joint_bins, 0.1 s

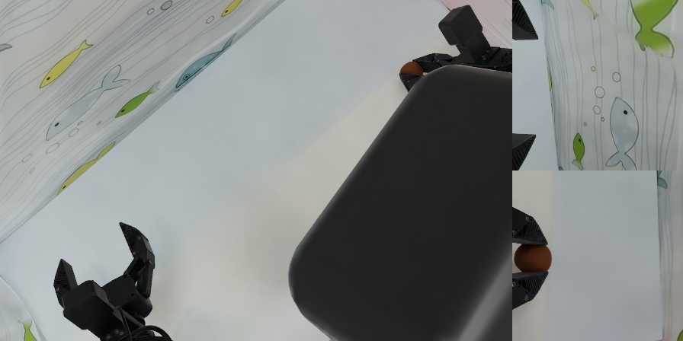R joints 50 -30 -4 -103 -37 15 -3, 155 -383 73, 52 0 -85, -9 -99 -6, 31. L joints 32 18 -3 -111 10 14 -8, 362 208 182, 80 -26 -54, -29 -96 3, 101. Camera 147 65 1111, 10 -11 -99, -75 -66 0

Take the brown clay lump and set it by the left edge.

127 123 125 121 113 138 141 59 129 134 125 134 127 115 118 238
